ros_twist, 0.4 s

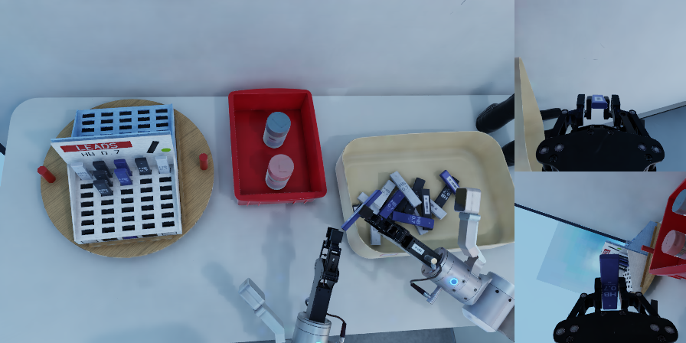R 483 -51 191, 58 81 12, 34 -10 -94, 19. L 446 3 170, 91 -23 35, -33 10 94, 30. Camera 300 203 868, 35 -10 -93, -3 -99 10

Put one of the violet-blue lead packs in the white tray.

right_twist: {linear: {x: 0.000, y: 0.000, z: 0.001}, angular: {x: 0.00, y: 0.00, z: 0.00}}
right_gripper: {position: 0.006}
left_twist: {linear: {x: 0.011, y: -0.021, z: 0.006}, angular: {x: 0.00, y: -0.01, z: 0.00}}
left_gripper: {position: 0.029}
